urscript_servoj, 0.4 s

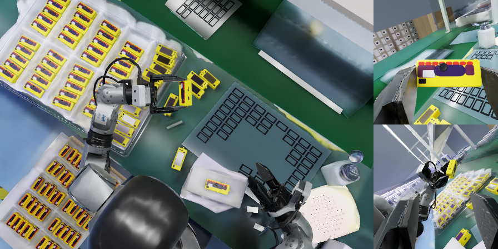R joints -13 -29 -26 -8 55 66 76, 232 -120 174, 27 93 24, 72 -3 -70, 50. L joints -10 21 28 -21 -15 9 -68, 283 131 169, 60 -80 7, -75 -59 -31, 60. Camera 117 -8 937, 14 11 -98, 59 -81 0
servoj([-0.2245, -0.5072, -0.4613, -0.1465, 0.9530, 1.1586, 1.3268]) # right
rq_move(94) # right
servoj([-0.1706, 0.3736, 0.4888, -0.3717, -0.2677, 0.1594, -1.1870]) # left
rq_move(64) # left

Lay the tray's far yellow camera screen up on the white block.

servoj([-0.3752, -0.4677, -0.2602, 0.0513, 1.0157, 1.1089, 1.3866]) # right
rq_move(95) # right
servoj([-0.2933, 0.2740, 0.3412, -0.2650, -0.2643, -0.1417, -1.2959]) # left
rq_move(110) # left
